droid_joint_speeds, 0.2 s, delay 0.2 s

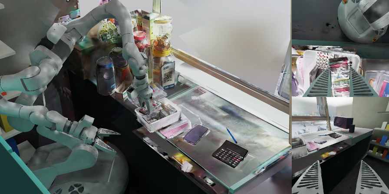R joints -128 3 9 -162 6 -16 6, 337 -262 99, 93 1 -37, 1 -100 1, 119. L joints -77 11 129 -108 -43 32 -55, 459 32 103, 12 13 -98, -74 67 -1, 54. Camera 609 -1489 1236, -8 82 -56, 99 10 0

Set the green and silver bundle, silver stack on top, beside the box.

[0.00, 0.00, 0.00, 0.00, 0.00, 0.00, 0.00, 0.01, -0.10, 0.04, -0.03, 0.00, -0.01, -0.05, -0.11, 0.68]
